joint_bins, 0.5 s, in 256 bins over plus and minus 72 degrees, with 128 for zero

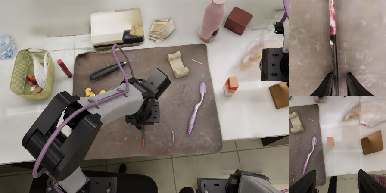R joints -12 75 90 -79 -5 -10, 275 -272 307, 45 -1 -89, -1 -100 0, 50. L joints -39 104 55 -40 1 -40, 224 41 17, 0 -2 -100, 1 -100 2, 16. Camera -3 -5 861, 34 5 -94, 2 -100 -5

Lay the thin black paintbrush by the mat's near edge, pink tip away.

162 137 99 140 138 174 109 128 121 134 115 128 128 51
